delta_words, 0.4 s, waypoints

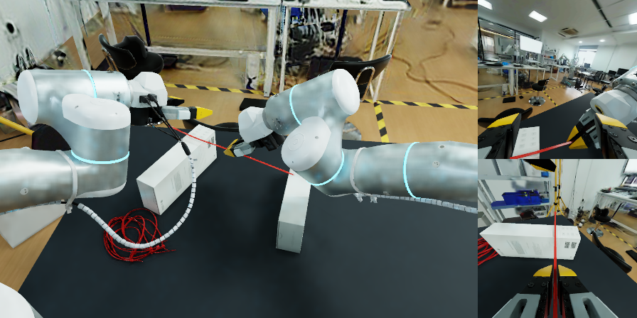R -32 672 774, -70 62 37, 47 0 88, 4. L -114 536 791, 72 35 60, 68 -20 -71, 110. Camera 792, 0 67 74, 100 0 0

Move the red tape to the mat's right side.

R right 1 up 13 near 1 tipaway 0 close 4 L close 1
